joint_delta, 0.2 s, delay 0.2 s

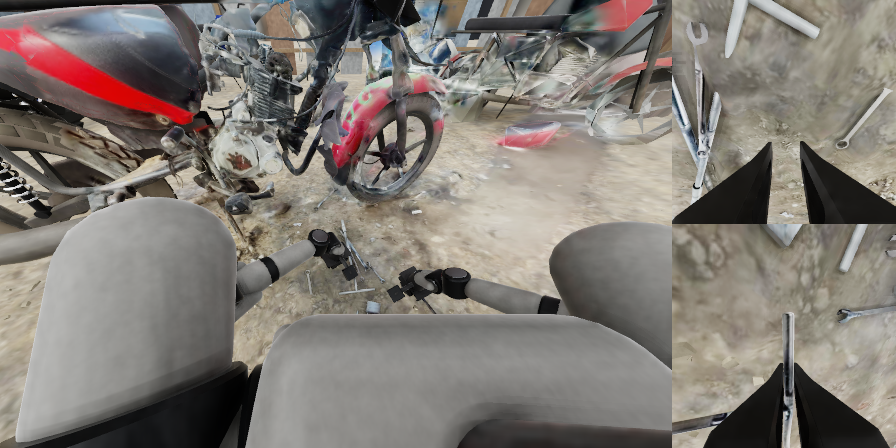R joints -6 61 -47 -113 -48 12 -47, 382 -199 65, 18 11 -98, 87 44 21, 9. L joints -20 27 -48 -90 -71 -11 -73, 476 68 90, 12 6 -99, -56 83 -1, 24. Torso joints 31. Base. Camera 63 60 747, 70 0 -72, 0 -100 0

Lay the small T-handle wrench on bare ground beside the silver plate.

R511498501526492490514491 L483410469578422478509499 B500500500
